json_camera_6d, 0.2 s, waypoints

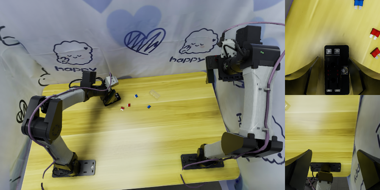R 313 -64 680, -2 1 100, 100 -9 2, 87. L -167 0 955, 69 -1 72, 46 78 -43, 53. Camera 870, -1 -47 -88
{"right": {"position": [0.313, -0.064, 0.680], "rotation": [-0.087, -0.996, 0.013, 0.996, -0.087, 0.023], "gripper": 0.087}, "left": {"position": [-0.167, 0.000, 0.955], "rotation": [0.555, -0.626, -0.548, 0.458, 0.780, -0.426], "gripper": 0.053}}

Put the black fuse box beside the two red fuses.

{"right": {"position": [0.313, -0.064, 0.680], "rotation": [-0.087, -0.996, 0.013, 0.996, -0.087, 0.023], "gripper": 0.087}, "left": {"position": [-0.169, -0.001, 0.956], "rotation": [0.566, -0.621, -0.542, 0.458, 0.784, -0.419], "gripper": 0.010}}
